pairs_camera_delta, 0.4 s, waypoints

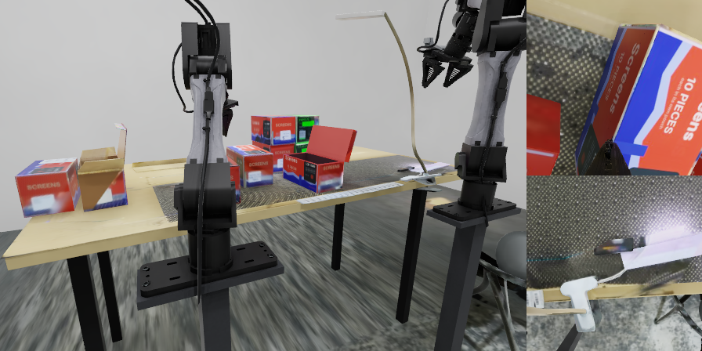R 548 -291 900, -16 75 64, 93 -10 36, 94. L -122 -135 889, 11 85 51, 71 -43 56, 0. Camera 254, 0 -97 -26

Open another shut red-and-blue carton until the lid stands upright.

R: position x=+0 y=+0 z=+0 | L: position x=+1 y=+33 z=+7 rotation rx=-2.9 ry=+2.0 rz=-1.0
